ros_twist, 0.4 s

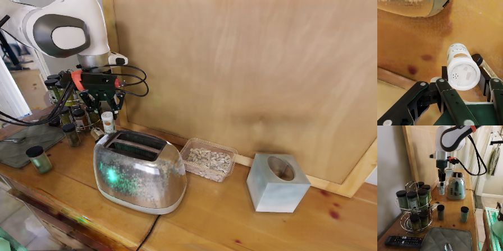R 445 -81 167, 0 2 -100, -48 87 2, 41. Camera 72 -551 519, 75 33 -58, 43 -90 5

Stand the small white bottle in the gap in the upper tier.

twist: {linear: {x: -0.001, y: -0.001, z: -0.007}, angular: {x: 0.00, y: 0.00, z: 0.00}}
gripper: {position: 0.001}
